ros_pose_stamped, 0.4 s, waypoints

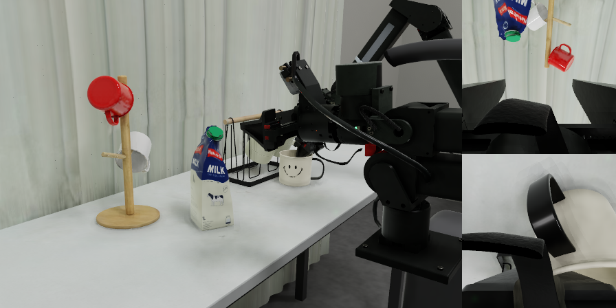R 461 -201 58, 53 1 -85, -1 100 0, 9. L 246 267 250, 100 2 -8, -3 100 -5, 84. Camera -189 845 374, 64 -73 -24, -75 -66 1
right_pose: {position: {x: 0.4607, y: -0.2009, z: 0.0581}, orientation: {x: -0.006, y: 0.961, z: 0.001, w: 0.276}}
right_gripper: {position: 0.0086}
left_pose: {position: {x: 0.2461, y: 0.2673, z: 0.2496}, orientation: {x: -0.028, y: 0.736, z: -0.010, w: 0.676}}
left_gripper: {position: 0.0838}

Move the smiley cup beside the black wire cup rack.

right_pose: {position: {x: 0.4435, y: -0.1903, z: 0.0906}, orientation: {x: -0.005, y: 0.960, z: 0.002, w: 0.281}}
right_gripper: {position: 0.0000}
left_pose: {position: {x: 0.2461, y: 0.2673, z: 0.2495}, orientation: {x: -0.028, y: 0.736, z: -0.010, w: 0.676}}
